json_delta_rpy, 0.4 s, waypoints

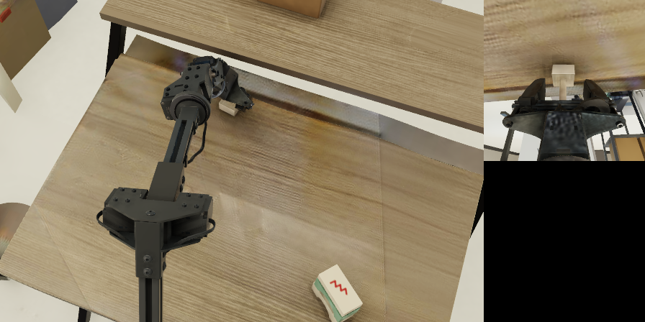R 491 106 37, 46 -8 -89, 17 99 0, 53. Camera 4 -102 847, 42 16 -89, 36 -93 0

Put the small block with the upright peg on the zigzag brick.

{"arm": {"position": {"x": -1.7, "y": 1.8, "z": -16.8}, "rotation": {"roll": 0.3, "pitch": 0.6, "yaw": 0.1}, "grip": 0.29}}
